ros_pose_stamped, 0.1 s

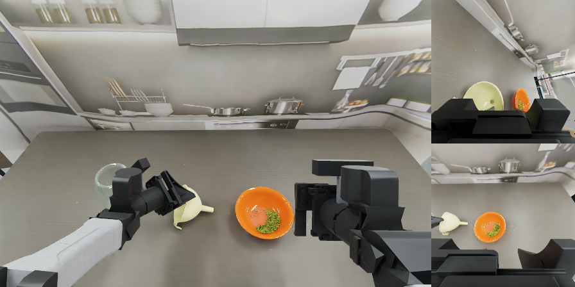R 338 -230 222, 73 -2 -68, -3 -100 0, 74. L 468 65 108, 69 -57 -44, -6 -65 76, 43. Camera 94 -16 694, 72 0 -69, -1 -100 0
right_pose: {position: {x: 0.3384, y: -0.2305, z: 0.2221}, orientation: {x: 0.917, y: -0.013, z: 0.398, w: 0.007}}
right_gripper: {position: 0.0740}
left_pose: {position: {x: 0.4684, y: 0.0649, z: 0.1079}, orientation: {x: 0.839, y: 0.130, z: 0.350, w: 0.396}}
left_gripper: {position: 0.0430}

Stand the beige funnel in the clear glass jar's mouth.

right_pose: {position: {x: 0.3383, y: -0.2305, z: 0.2220}, orientation: {x: 0.918, y: -0.013, z: 0.397, w: 0.008}}
left_pose: {position: {x: 0.4783, y: 0.0637, z: 0.1049}, orientation: {x: 0.837, y: 0.136, z: 0.362, w: 0.388}}
left_gripper: {position: 0.0433}
